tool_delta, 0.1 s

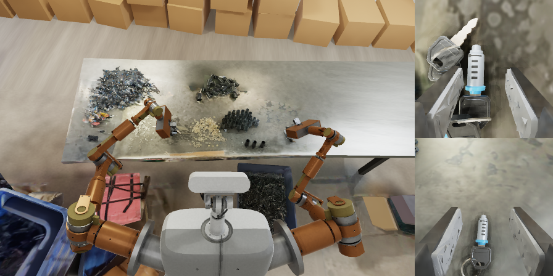R 497 1205 755, -29 76 58, 90 1 44, 32. L -172 1252 740, 30 96 0, 1 0 -100, 26. Camera 1284, 2 87 49, 100 -2 0

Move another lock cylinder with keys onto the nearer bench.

R498499502500500500499 L500500503500500501499
